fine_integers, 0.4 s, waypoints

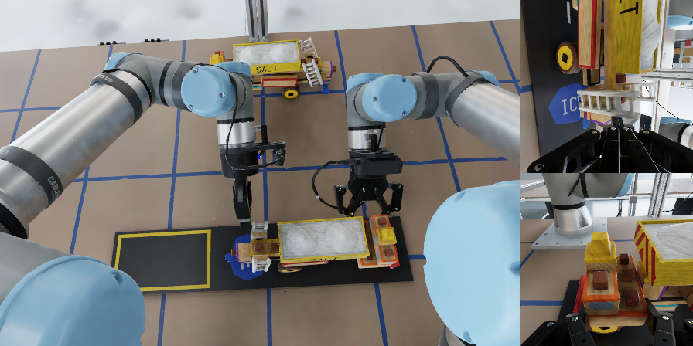R 368 -227 79, -85 0 -53, 0 100 0, 65. L 366 35 130, -83 -2 -56, -56 -1 83, 0. Camera 197 -27 807, 40 4 -92, -3 -100 -6
36815,-22708,7921,28,-21257,43,6458,36613,3535,13024,16455,-16055,-8518,1

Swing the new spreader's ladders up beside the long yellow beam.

36816,-22704,7928,26,-21252,43,2406,36673,2311,13542,16479,-16052,-8529,24
